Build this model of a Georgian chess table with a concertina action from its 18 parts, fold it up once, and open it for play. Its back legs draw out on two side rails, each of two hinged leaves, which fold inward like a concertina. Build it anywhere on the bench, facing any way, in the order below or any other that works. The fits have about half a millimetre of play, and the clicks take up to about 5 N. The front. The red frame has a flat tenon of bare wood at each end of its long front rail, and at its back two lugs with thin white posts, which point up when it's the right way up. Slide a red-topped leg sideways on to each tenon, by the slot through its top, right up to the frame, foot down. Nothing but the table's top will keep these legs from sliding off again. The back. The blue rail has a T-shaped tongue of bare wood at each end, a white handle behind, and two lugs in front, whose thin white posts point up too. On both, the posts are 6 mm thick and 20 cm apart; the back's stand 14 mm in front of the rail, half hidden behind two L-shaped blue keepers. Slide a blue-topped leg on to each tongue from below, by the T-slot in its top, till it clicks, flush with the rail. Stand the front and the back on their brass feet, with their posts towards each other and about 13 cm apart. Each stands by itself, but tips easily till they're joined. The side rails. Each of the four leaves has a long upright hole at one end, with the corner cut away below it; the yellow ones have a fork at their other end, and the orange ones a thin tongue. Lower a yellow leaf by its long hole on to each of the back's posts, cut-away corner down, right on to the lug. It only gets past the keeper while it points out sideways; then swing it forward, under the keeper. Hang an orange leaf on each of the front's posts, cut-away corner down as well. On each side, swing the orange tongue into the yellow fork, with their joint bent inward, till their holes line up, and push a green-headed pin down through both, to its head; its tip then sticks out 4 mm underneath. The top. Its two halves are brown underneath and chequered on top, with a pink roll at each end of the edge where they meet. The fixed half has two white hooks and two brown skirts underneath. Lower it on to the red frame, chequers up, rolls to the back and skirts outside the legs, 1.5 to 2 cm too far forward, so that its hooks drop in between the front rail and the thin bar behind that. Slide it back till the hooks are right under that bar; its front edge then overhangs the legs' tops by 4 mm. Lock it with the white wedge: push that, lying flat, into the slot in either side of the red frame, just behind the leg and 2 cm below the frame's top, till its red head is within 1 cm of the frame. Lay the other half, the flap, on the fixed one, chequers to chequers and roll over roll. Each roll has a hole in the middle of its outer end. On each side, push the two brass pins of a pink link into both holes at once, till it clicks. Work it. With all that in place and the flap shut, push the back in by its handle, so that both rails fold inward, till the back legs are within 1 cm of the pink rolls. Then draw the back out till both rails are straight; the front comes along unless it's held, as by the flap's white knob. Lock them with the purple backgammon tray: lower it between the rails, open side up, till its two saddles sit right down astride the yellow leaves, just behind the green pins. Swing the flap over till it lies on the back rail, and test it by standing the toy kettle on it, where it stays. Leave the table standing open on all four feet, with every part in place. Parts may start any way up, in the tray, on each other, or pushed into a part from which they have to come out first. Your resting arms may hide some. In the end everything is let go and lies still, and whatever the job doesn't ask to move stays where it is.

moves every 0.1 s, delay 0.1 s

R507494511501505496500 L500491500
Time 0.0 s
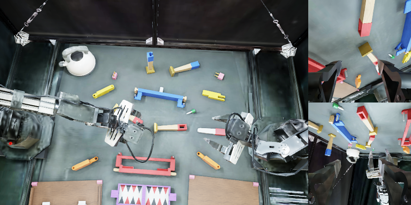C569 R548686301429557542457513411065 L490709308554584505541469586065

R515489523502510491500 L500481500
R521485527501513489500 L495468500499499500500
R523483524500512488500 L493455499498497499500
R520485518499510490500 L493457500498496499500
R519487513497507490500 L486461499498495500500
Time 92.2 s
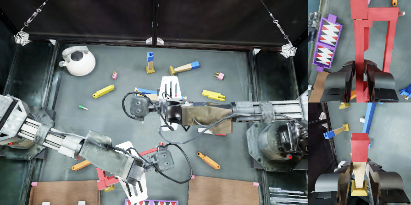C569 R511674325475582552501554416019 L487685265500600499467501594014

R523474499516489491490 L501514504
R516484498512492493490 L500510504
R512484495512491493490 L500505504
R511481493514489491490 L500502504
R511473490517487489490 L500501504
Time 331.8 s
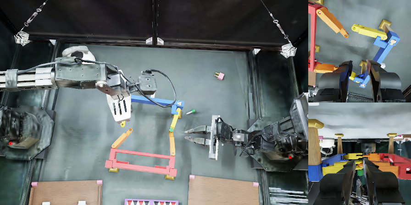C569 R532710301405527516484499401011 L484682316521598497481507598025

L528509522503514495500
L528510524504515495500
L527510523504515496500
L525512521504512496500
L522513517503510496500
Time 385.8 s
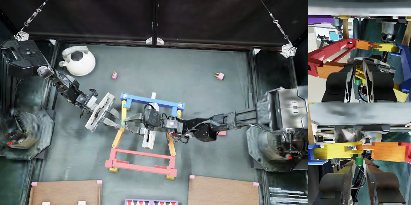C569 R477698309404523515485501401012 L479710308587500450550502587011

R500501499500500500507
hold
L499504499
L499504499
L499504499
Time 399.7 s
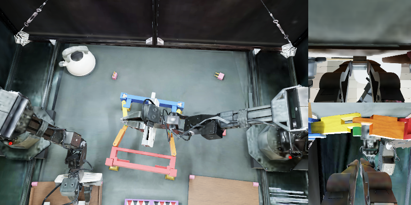C569 R477688308404524515485500401000 L442726240502550413600502503024

L500499500500500499477
L500499500500500499477
hold
hold
hold
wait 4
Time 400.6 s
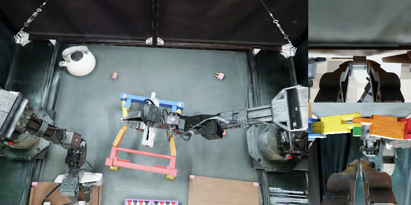C569 R477688308404524515485500401000 L443726240502550413600500503024

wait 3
R507491507499501497500 L499491500
R514483515498501493500 L499482500
R524472524498503490500 L498465501498500497490
R531468528498504488500 L496453503496500494490
R533473523498503488500 L494451504494500490490
R533478518497503490500 L493455506493500489490
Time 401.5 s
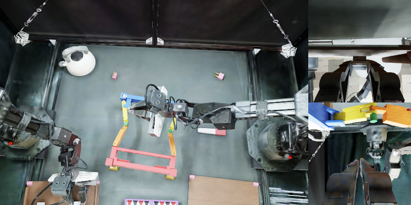C569 R485679316408536517481499402000 L441713240505547412600494502024

R531482515498502491500 L492459506493499489490
R534483513498502490500 L491461507492499488490
R537485512498502489500 L489462507492499487490
R536486511498502490500 L490466506493499488490
R537488509498503491500 L502468503492497489490
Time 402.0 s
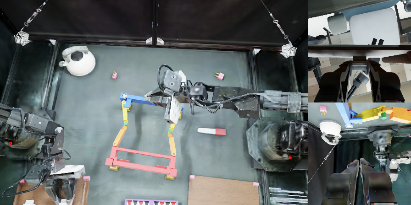C569 R498670322415549519477499403000 L437695242512535407597475503024

R539489508498503491500 L512469501492495490490
R540490507498502490500 L518471500491494491490
R539493505498502490500 L527473499491493491490
R538495504498502490500 L536475498491492492490
R538495503497502491500 L543474498491491492490
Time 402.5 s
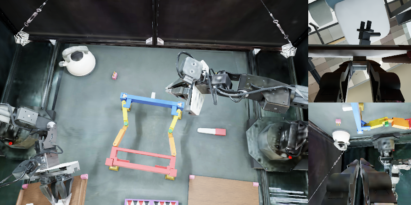C569 R515663325422559521473499404000 L441683242522521405591460513024

R527499502498502493500 L534481498494494495490
R523500501498502494500 L533481498494494495490
R523501500499501494500 L537479498493493494490
R526501500498501493500 L542476498491491493490
R519503501499501495500 L532482498493494495490
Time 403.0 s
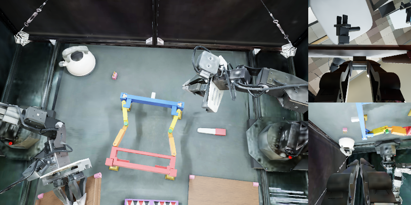C569 R527660326428565522470499405000 L455675241534509406584453526024

R509503493497502495528 L532481500493493495490
R501502486496503495528 L536479500493492494490
R497500480496503495520 L542475501492491492490
R496499485498501496500 L531482500494493495490
R496497486499502497500 L531482504495492494490
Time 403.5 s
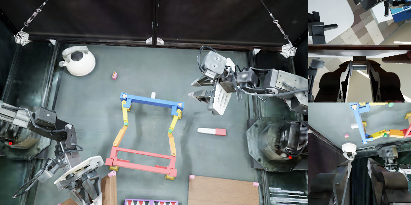C569 R530658322432570523465496407027 L468667241545497411576448540024

R496495486498504497500 L535479507494490493490
R496494483498504497500 L536479509494489493490
R496491483499506498500 L535479516495487493490
R496489483499508498500 L533478522496485492490
R496490486499506499500 L528483520497487494490
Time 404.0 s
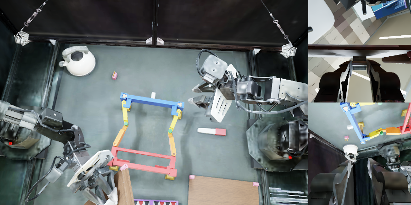C569 R530654317435572526456492411027 L479660245557486419563444554024

R496488487500507500500 L527482525497485494490
R497484487500509502500 L527481530497483494490
R497486488500507502500 L523482528498486495490
R496484488500508503500 L522479531498485494490
R496481489500511505500 L522477534498484493490
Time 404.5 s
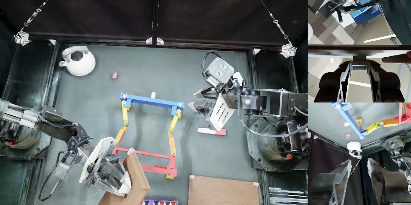C569 R529647311436570532444487418027 L488655255571480433546440566024

R496484490501509504500 L519479529498486494490
R497481489501509506500 L519479533498485495490
R497477490500511508500 L518479536498483495490
R497480491500509507500 L516480533498485495490
R498479491500509508500 L514480535498485496490
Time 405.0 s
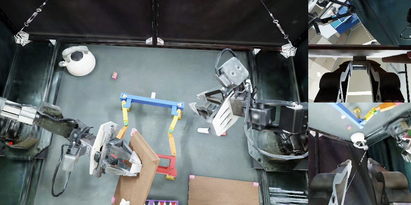C569 R528638307435564541433478429027 L495650267583475450526438574024

R498477491499510510500 L514480538498484496490
R498480491499508509500 L513482535498485496490
R498479491499508509500 L511481537498485496490
R499477492499509511500 L510482539498483497490
R499480492499508509500 L509483536498485497490
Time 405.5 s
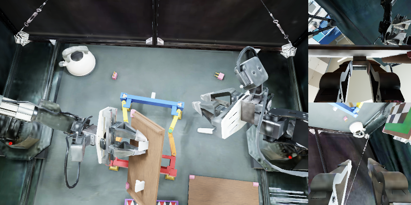C569 R529628304432555548428463441027 L500646281591473470507437578024

R499479491498508511500 L507484538498485498490
R500476490497509513500 L506484541498484498490
R499483491499506509500 L505486532498488498490
R494493485501508508500 L505488518498493498490
R489503479502511509500 L504490506499498498490
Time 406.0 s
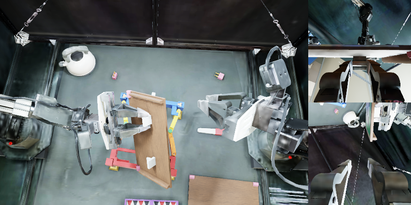C569 R529619301429545554430446453027 L501643296596473490491438578024

R485516473505509505500 L503489502
R485526473509506501500 L503490502
R485533476511505498500 L504490502
R489527482509503497500 L503492501
R491527481510502498500 L502496501
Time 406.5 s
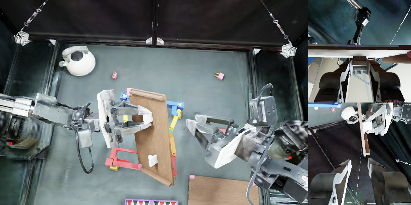C569 R523626291433538564429444459027 L502641296595471491489438578024

R492527480510502500500
R492529478511502499500
R494526480510501499500
R497517489508501499500
R499513489507500500500
